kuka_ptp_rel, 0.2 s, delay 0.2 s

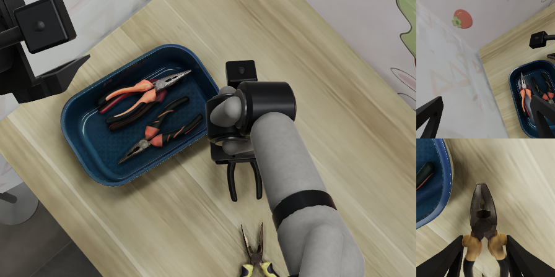R joints -73 -2 -94 -65 101 58 14, 385 59 61, -1 2 -100, 80 -60 -2, 43. L joints -139 107 -118 -141 76 47 9, 279 255 371, 79 2 -61, -30 -85 -43, 89. Camera 218 -56 1017, 14 16 -98, 75 -66 0

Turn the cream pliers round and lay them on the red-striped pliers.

R: PTP_REL {A1 -2.74, A2 -1.17, A3 -1.37, A4 -6.55, A5 -17.33, A6 -2.00, A7 -13.97}
R: GRIP(0.0)
